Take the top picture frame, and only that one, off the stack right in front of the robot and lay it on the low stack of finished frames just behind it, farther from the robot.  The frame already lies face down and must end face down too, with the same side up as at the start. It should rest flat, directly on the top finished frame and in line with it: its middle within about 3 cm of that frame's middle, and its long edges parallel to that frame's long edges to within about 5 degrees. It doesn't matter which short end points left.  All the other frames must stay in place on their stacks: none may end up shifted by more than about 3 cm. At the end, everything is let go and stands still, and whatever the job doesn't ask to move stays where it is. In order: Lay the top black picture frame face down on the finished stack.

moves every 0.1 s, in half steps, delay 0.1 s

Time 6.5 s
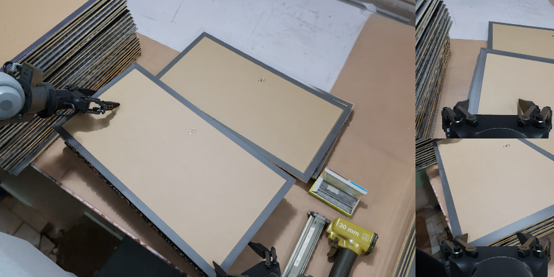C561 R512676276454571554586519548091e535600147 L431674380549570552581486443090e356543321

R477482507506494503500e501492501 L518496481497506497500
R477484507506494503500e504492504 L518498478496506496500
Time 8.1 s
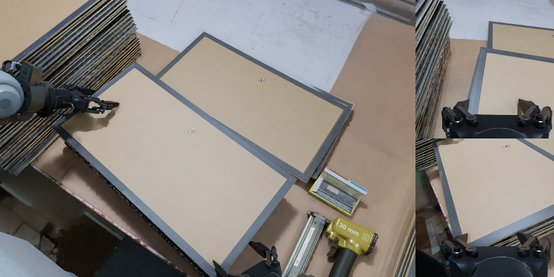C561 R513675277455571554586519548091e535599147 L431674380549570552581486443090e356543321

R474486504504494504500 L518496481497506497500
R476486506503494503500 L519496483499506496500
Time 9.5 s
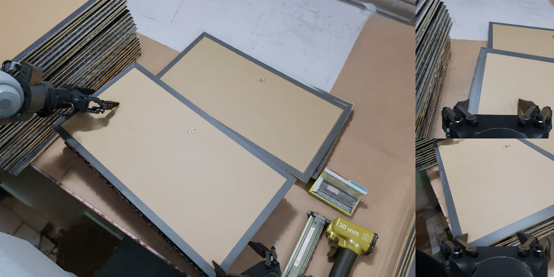C561 R512675276454571554586519548091e534599147 L431674380549570552581486443090e356543320

R476486506506494503500 L518496481497506497500
R476486506506494503500 L519496483497506497500
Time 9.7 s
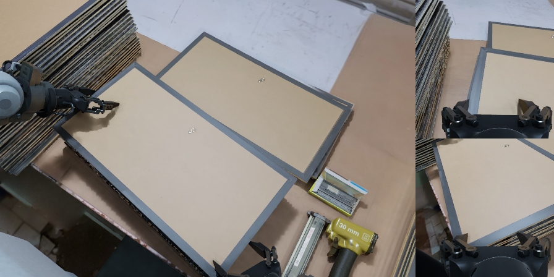C561 R513675277455571554586519547091e534599147 L431674379549570552581486443090e356543321

R476488506504494504500 L518496481497506497500
R476488506504494504500 L518496481499506496500
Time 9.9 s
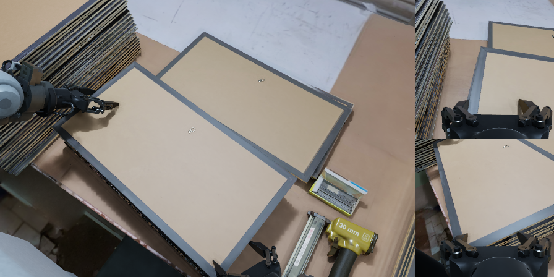C561 R512675277455571554586518548091e534599147 L431674380549571551581486443090e356543320

R480488508504494504500 L523496484499504496500
R484488512503494503500 L525498486497504497500
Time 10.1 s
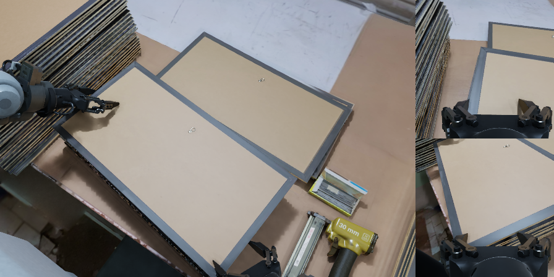C561 R512675277454570554586519548091e535599147 L431673380549570552581486443090e356543321

R503488530504494502500 L541498501497504497500
R518486546506494503500 L554496518497504497500
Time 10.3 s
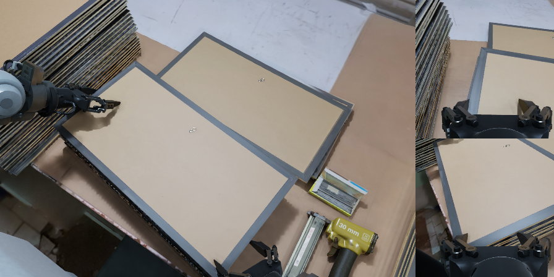C561 R513675277454571554586519548091e535599147 L432673380549570552581486443090e356543321

R540484571506492503500 L576494539499504496500
R554484589506492503500 L588494555
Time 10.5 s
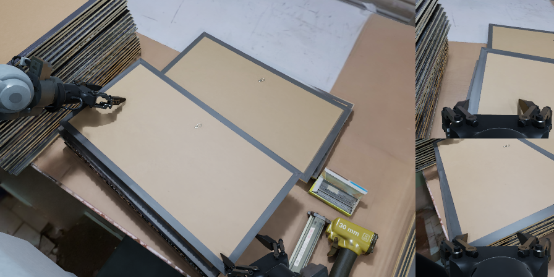C561 R518675282454571554586519548091e540601152 L436674384548570552582486444090e359545324

R564484604507490502500 L596492567
R567484607506490503500 L600492571500502497500
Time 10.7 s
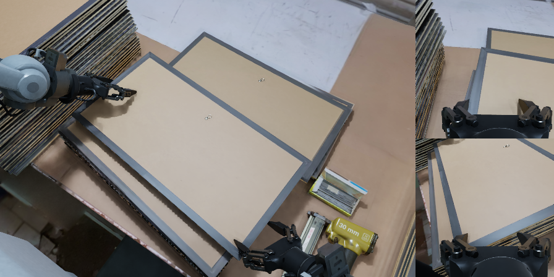C561 R526675289453570553585519549091e547605160 L444674391548570552582485444090e364547329

R568482611504492502500 L603492574
R568482611506492500500 L603490574500502497500e546542548
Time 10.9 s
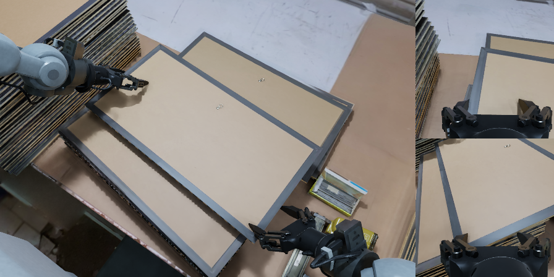C561 R535675298452571552584520550091e553609169 L452674400547571553582486445090e369550334

R564480609507492502500 L598490573e536548546
R563480608507492502500 L599488570500500494500
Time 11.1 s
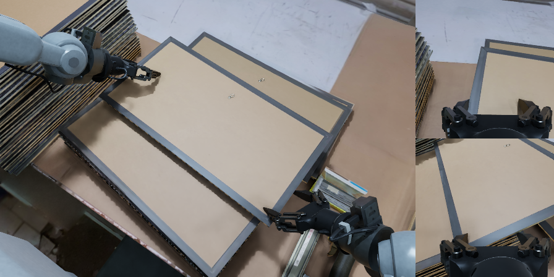C561 R544675307452571552584519551091e558612179 L459674408547571553583486446090e374554338

R559478603507492502500 L593490567
R555478599506492503500 L590488561
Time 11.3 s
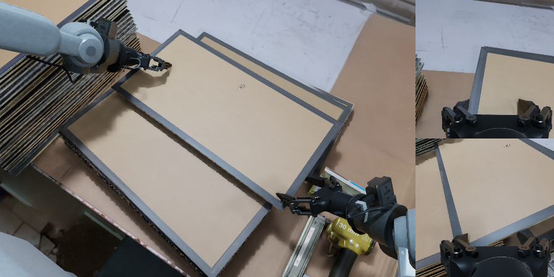C561 R552675316452571552583519552091e562615189 L467674416546571554584486447090e379558342

R548480592504492502500 L584488554499502496500e534548531
R543482586506492500500 L580488549e524554532
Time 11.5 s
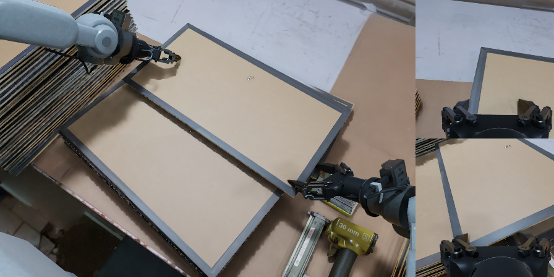C561 R560675324451570551583520553091e564616199 L473674423546571554584486447090e385561345

R532486577507494502500 L572494540499500493500
R525492569504494502500e503486587 L566500534
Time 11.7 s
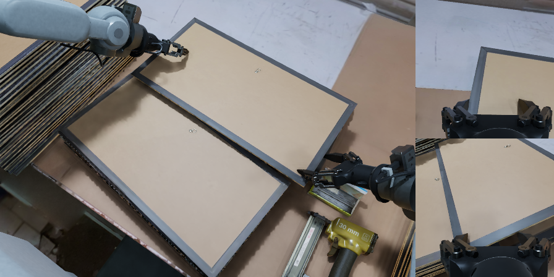C561 R566675330451570551582519553091e565617208 L478674428545571554584486448090e387567348

R517506557504494502500e500486578 L558514523
R512510554504494502500 L554524518e522552521
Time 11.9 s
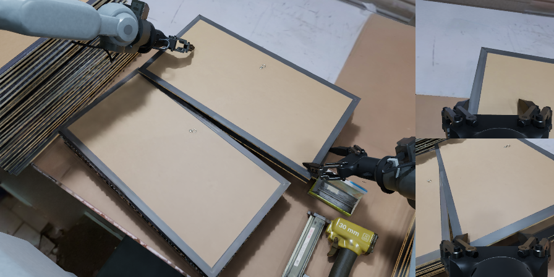C561 R570677335450570551582519554091e565616215 L482675433545570555585486449090e390570350

R504522543503494503500 L546536509e512558522
R495528537504494502500 L541540503
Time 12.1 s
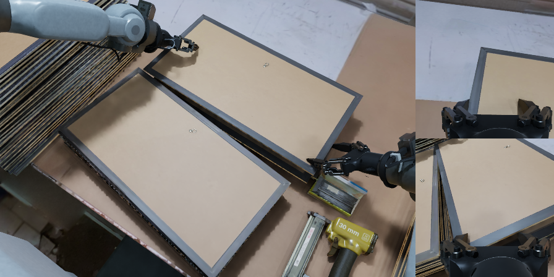C561 R574679339450570551582519554091e565616221 L485679436545570555585486448090e393575352

R487534528504494502500 L534540496
R485536522 L533538492
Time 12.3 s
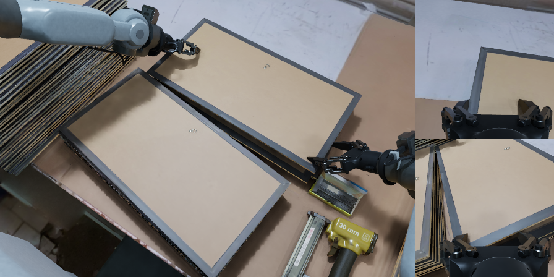C561 R575683341450570551582518555091e564618225 L486684437545570555585486449090e394580354

R482530519 L532532487e507538510
R479526516 L529528484e501536510
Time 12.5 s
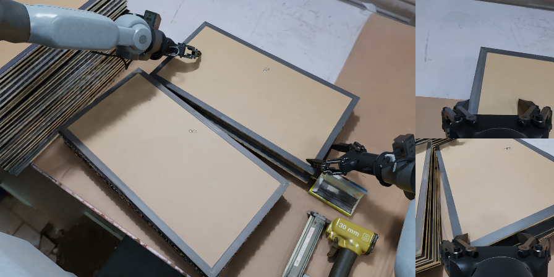C561 R576687341450570551582518555091e564619227 L487688438545570555585486449090e395583354

R478516515503496503500 L526522484
R477512516503496503500e498496515 L526518484
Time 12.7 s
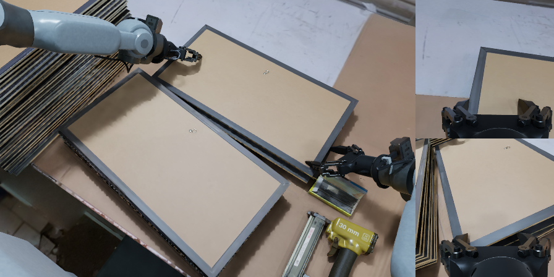C561 R576691341450570551582518555091e563620228 L487692438545570555585486449090e395587355

R478504515503496503500e498492513 L525508486497502497500
R484498512 L526504484
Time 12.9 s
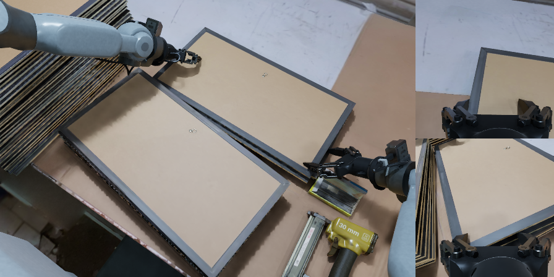C561 R576693341450570551582519554091e563621229 L487694438545570555585486449090e395588356

R488496511 L519504485e497512503
R491502505501498499500 L512506486499504499500e493512504
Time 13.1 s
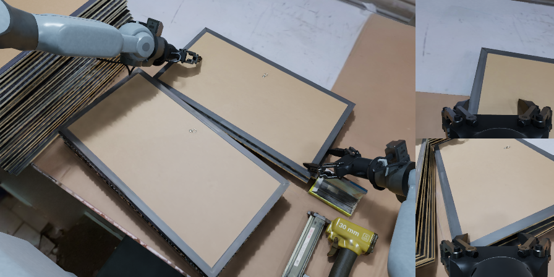C561 R576694341450570551582519554091e563620229 L487694439545570555585486450090e396589356

R494502503 L506506489499502501500
R497502500 L502506493
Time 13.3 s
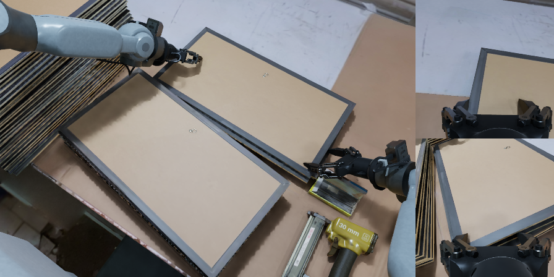C561 R576694342450570551582519554091e563620229 L487694439545570556585486449090e395590356

R503502497 L499504496
R506504495500500500500 L497502500500500500500
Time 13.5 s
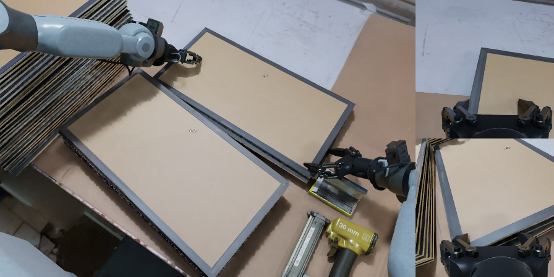C561 R576694342450570551582519555091e563620229 L487694439545570555585486449090e395590356

R509504492 L494502503
R512502489e501488501 L491502505
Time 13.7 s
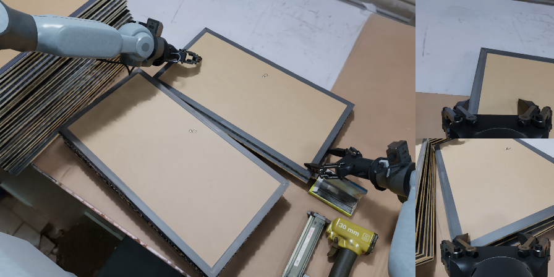C561 R577694341450570551582519555090e563620230 L487694439545570555585486449090e394590356

R509502492e501488501 L494502503
R507498496 L497502500
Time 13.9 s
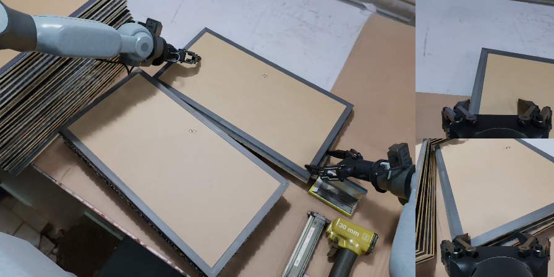C561 R577695340449570551581519555090e563620229 L486694439545570556585486449090e394590356

R504496502
R503496503
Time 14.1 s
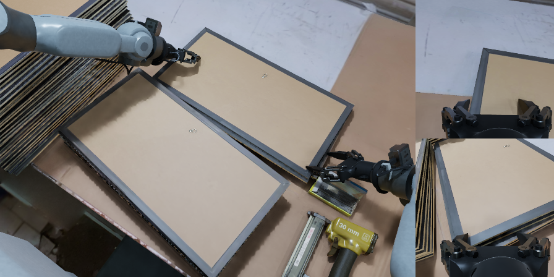C561 R578695340450570551582519555090e563619230 L486694440545570556585486449090e394590356

R501496501
R501496501
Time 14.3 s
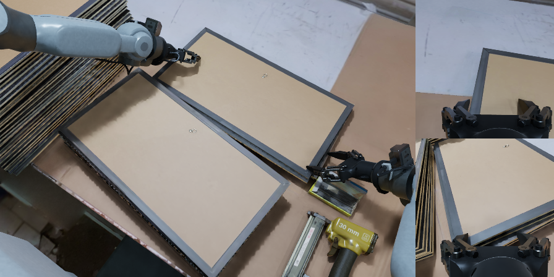C561 R578695340450570551582519555090e563619230 L486694440545570556585486449090e394590356

hold
hold
hold
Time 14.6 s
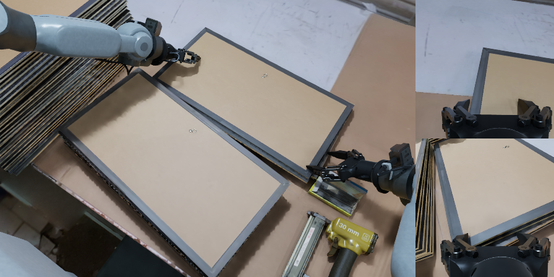C561 R578695340450570551582519555090e563619230 L486694440545570556585486449090e394590356

hold
R503496497 L497496503
R506492495 L493492504
R506476492 L488476505
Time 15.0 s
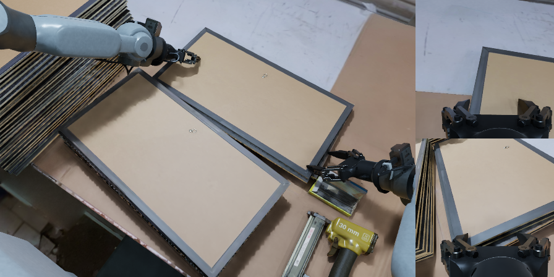C561 R578694340450570551582519555090e563619229 L486695439545571555585486449090e394590356

R505462487 L489458502
R495442480 L486438491
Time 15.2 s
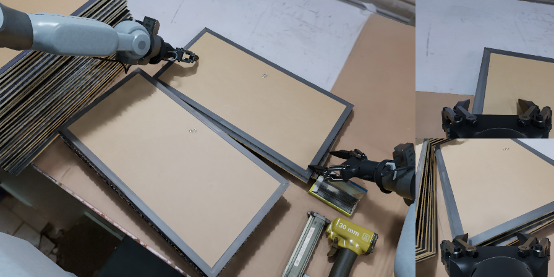C561 R579692339450570551582519555090e564618228 L484692439545571555585486449090e392588356

R487432474 L483430481
R482432471 L482432471
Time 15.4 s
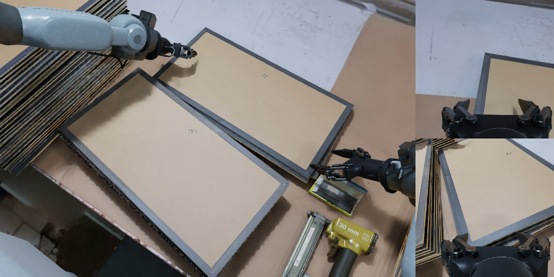C561 R577686337449570551582519555090e564615225 L483686438545570555585486449090e389584355

R479438468 L480438466
R481456474e504470456 L484458471
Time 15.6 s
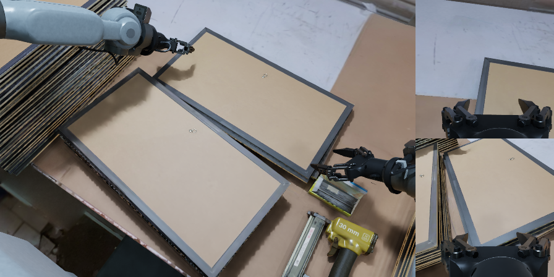C561 R575680334450570551582519555090e565612219 L481680436545570555585486449090e385580353

R488470481e502474469 L490470480
R495488488 L495488488
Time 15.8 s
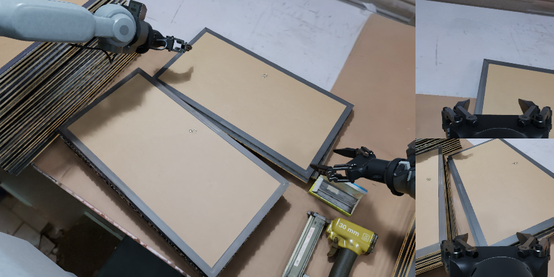C561 R574676333450570551582519555090e565610216 L479676434545570555585486449090e382577352

R499496496 L497494497
hold
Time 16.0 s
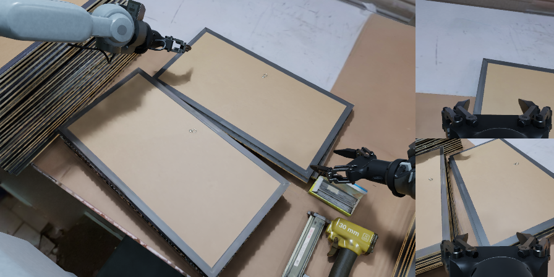C561 R573674331450570551582519555090e566609214 L479675432545570555585486449090e380576352

L498496504
L498496504
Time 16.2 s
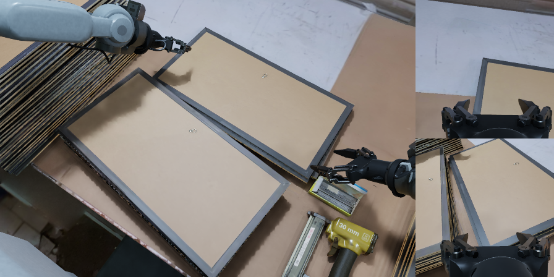C561 R573674331450570551582519555090e566608214 L479675432545570555585486449090e380576352

hold
hold
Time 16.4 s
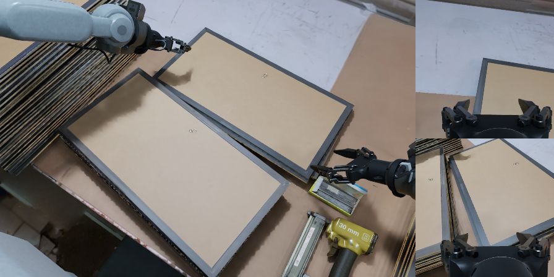C561 R573674331450570551582519555090e566608214 L479675432545570555585486449090e380576352

hold
hold
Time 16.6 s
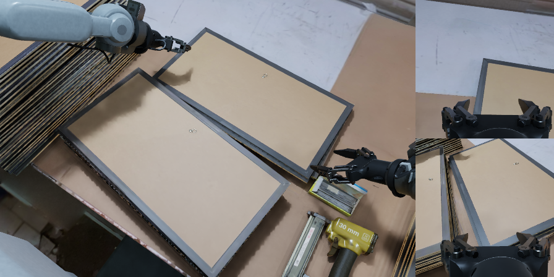C561 R573674331450570551582519555090e566608214 L479675432545570555585486449090e380576352

hold
hold
